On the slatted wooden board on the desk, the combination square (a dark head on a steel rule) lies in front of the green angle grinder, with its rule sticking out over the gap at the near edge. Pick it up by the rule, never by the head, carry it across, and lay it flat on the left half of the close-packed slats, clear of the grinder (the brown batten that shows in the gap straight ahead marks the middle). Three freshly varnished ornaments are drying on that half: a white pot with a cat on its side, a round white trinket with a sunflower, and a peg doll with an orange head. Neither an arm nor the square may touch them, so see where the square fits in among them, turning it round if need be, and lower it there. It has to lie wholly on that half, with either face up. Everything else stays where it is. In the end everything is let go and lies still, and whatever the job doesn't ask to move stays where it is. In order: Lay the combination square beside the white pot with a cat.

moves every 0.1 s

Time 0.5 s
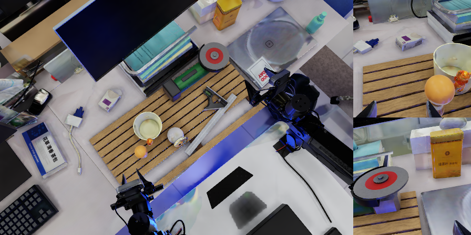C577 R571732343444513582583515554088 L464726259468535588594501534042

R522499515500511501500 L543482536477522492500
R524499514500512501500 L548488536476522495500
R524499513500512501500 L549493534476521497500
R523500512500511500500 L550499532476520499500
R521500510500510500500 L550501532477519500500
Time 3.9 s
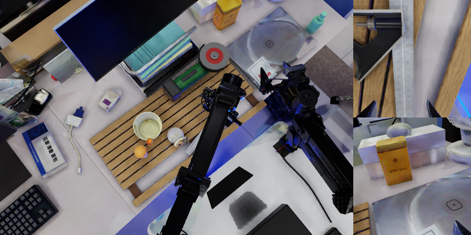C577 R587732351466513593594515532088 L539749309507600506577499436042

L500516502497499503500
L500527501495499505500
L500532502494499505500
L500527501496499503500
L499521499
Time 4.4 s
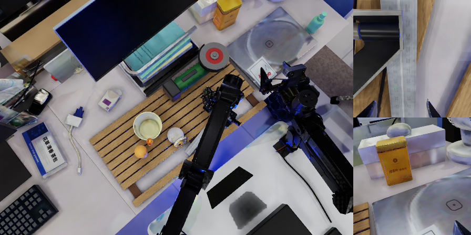C577 R587732351466513593594515532088 L539761310501600499577499436042

L500512501
L500505503
L500500503
L500500502
hold
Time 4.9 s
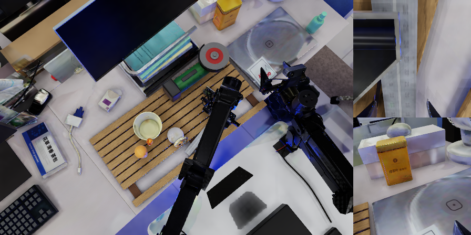C577 R587732351466513593594515532088 L539764310501600499577499437042

L499498501
L499498502
L499498501
L499498501
hold
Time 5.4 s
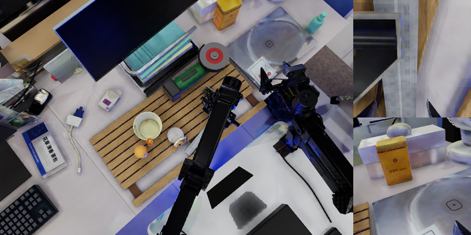C577 R587732351466513593594515532088 L539764310501600500577499437042

hold
hold
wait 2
L500500500500500500460
L500500500500500500460
L500500501500500500474
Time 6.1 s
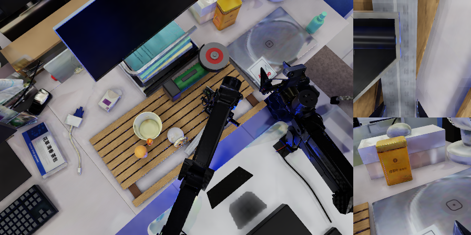C577 R587732351466513593594515532088 L539764310501600500578499437025

L500500501501500501476
L500500501501500501476
L500500501501500500476
L500495499501500501490
L500491497501499502490
L500480491501492502490
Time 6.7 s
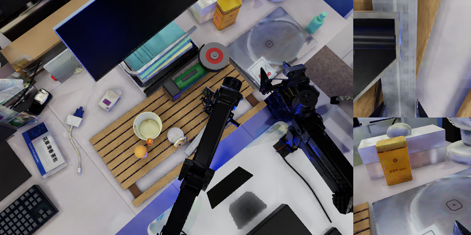C577 R587732351466513593594515532088 L539763309499600500579500439025

L501470486501485501490
L500469486501481500490
L498475487500480500490
L497488492499486501490
L498494496499494501490
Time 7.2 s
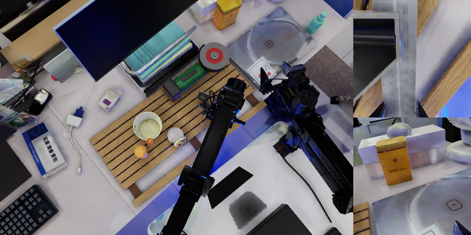C577 R587732351466513593594515532088 L539753305499600500591501459025

L499496499
hold
hold
hold
L499496496500495500490
L498492493499491499490
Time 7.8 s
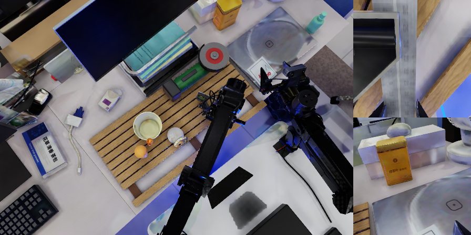C577 R587732351466513593594515532088 L538753304498600499593501463025

L496486491499486498490
L494481490500482498490
L489479489500478498490
L485479489499475498490
L479478492500473499490
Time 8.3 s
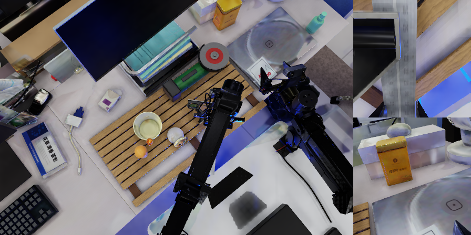C577 R587732351466513593594515532088 L534744300500600499600500493025

L473477494501472499490
L466476497502471500490
L461476499503471500490
L456478501504470501490
L453480501504470501490
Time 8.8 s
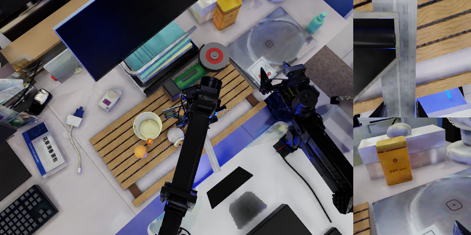C577 R587732351466513593594515532088 L519734300500600503594499533025

L450482503505469501490
L449483503505468501490
L447486504504467500490
L446489504504466499490
L446492503504465498490
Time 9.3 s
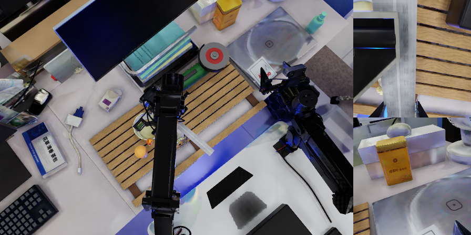C577 R587732351466513593594515532088 L494727302497600509565495576025

L447493503504464497490
L448496504504464497490
L450499504503464496490
L453506503502464495490
L456511502501465494490
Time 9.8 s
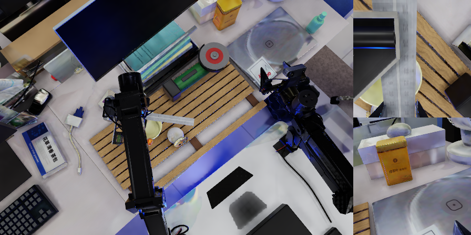C577 R587732351466513593594515532088 L465726303494599512506488599025

L460513501501466493490
L463515501501466493490
L467518500500468492490
L471520500500470492490
L477522500499474493490
